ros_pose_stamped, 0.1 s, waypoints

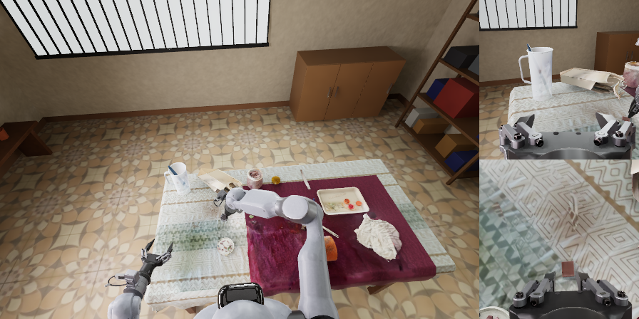R 591 58 33, 20 24 -95, 77 -64 0, 30. L 413 334 198, 92 -24 -30, -25 -97 2, 90. Camera -44 1 1193, 68 -4 -73, -9 -100 -2
right_pose: {position: {x: 0.5908, y: 0.0577, z: 0.0330}, orientation: {x: -0.894, y: -0.419, z: -0.143, w: 0.068}}
right_gripper: {position: 0.0302}
left_pose: {position: {x: 0.4128, y: 0.3344, z: 0.1976}, orientation: {x: 0.801, y: -0.095, z: 0.586, w: 0.081}}
left_gripper: {position: 0.0898}

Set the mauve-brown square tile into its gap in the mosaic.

right_pose: {position: {x: 0.5934, y: 0.0544, z: 0.0250}, orientation: {x: -0.888, y: -0.433, z: -0.140, w: 0.066}}
right_gripper: {position: 0.0311}
